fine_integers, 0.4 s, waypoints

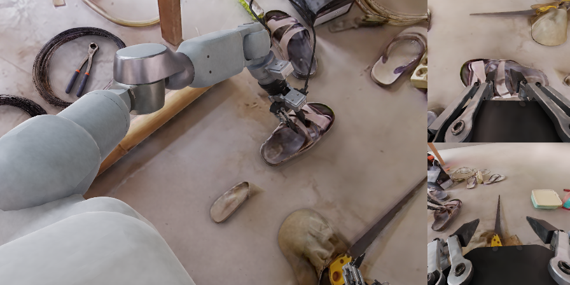R 418 -209 229, 81 12 -58, 14 -99 0, 101. L 543 176 86, 12 -69 -71, -98 -18 0, 30. Camera 118 12 1202, 18 23 -96, 80 -60 0
41779,-20942,22875,-27239,-1912,-14105,10140,54329,17622,8571,19411,-16234,7941,3003

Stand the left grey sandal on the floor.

41779,-20942,22875,-27239,-1912,-14105,10140,54555,17698,7997,19655,-16084,7903,5864
